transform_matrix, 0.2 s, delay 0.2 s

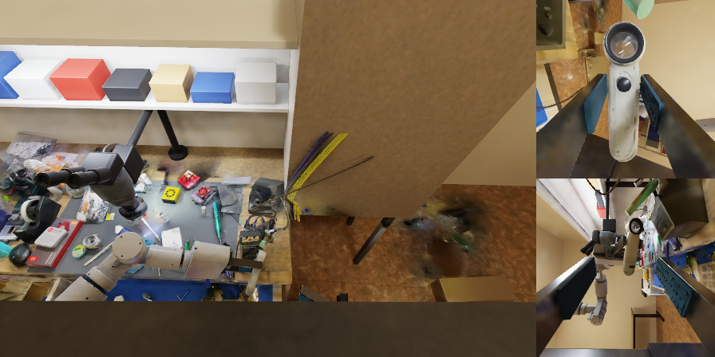R 222 -91 179, 51 86 0, 1 -1 -100, 60. L 297 38 166, 2 -93 -37, 1 -37 93, 33. Base. Camera 60 1 882, 61 0 -79, 0 -100 0
right matrix: 0.862 0.009 0.507 0.222 -0.507 -0.005 0.862 -0.091 0.010 -1.000 0.000 0.179; gripper: 0.060
left matrix: 1.000 0.011 0.017 0.297 0.020 -0.366 -0.931 0.038 -0.004 0.931 -0.366 0.166; gripper: 0.033
base: 0.000 0.000 0.000

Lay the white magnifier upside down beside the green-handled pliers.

right matrix: 0.862 0.009 0.507 0.219 -0.507 -0.005 0.862 -0.097 0.010 -1.000 0.000 0.179
left matrix: 1.000 0.021 -0.005 0.308 0.011 -0.699 -0.715 0.079 -0.019 0.715 -0.699 0.149; gripper: 0.000
base: 0.000 0.000 0.001
